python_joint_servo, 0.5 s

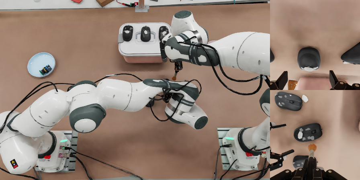R joints 69 19 -32 -117 15 117 -63, 395 -191 146, -24 -10 -97, 97 1 -24, 14. L joints -58 64 -35 -67 77 98 54, 296 -161 61, 66 19 -72, -26 96 1, 86. Camera -37 31 1053, 32 2 -95, -1 -100 -3
right.servo_j([1.210, 0.324, -0.561, -2.036, 0.256, 2.044, -1.100])
right.gripper.move(0.014)
left.servo_j([-1.019, 1.121, -0.610, -1.164, 1.339, 1.704, 0.938])
left.gripper.move(0.086)

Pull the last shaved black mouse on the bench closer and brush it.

right.servo_j([1.210, 0.321, -0.561, -2.037, 0.259, 2.038, -1.099])
right.gripper.move(0.000)
left.servo_j([-1.028, 1.197, -0.575, -1.118, 1.368, 1.744, 0.917])
left.gripper.move(0.087)
